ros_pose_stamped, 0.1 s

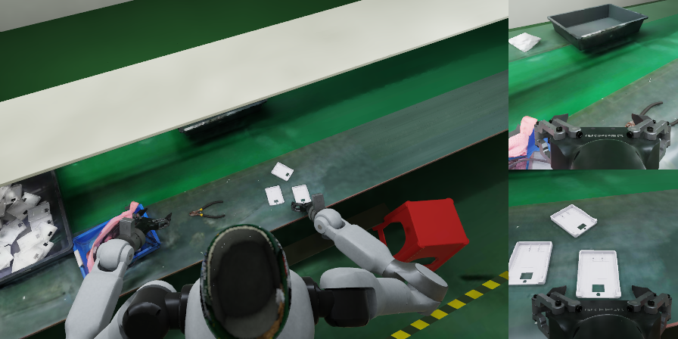R 487 -264 4, 66 10 -74, 16 -99 0, 102. L 410 342 151, 76 -22 -61, -26 -96 2, 102. Camera -89 -10 1281, 51 -3 -86, -6 -100 0
right_pose: {position: {x: 0.4868, y: -0.2636, z: 0.0045}, orientation: {x: -0.930, y: -0.074, z: -0.358, w: 0.027}}
right_gripper: {position: 0.1018}
left_pose: {position: {x: 0.4100, y: 0.3420, z: 0.1510}, orientation: {x: 0.890, y: -0.115, z: 0.435, w: 0.068}}
left_gripper: {position: 0.1018}

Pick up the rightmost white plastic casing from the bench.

right_pose: {position: {x: 0.4872, y: -0.2624, z: 0.0051}, orientation: {x: -0.930, y: -0.070, z: -0.359, w: 0.026}}
right_gripper: {position: 0.0616}
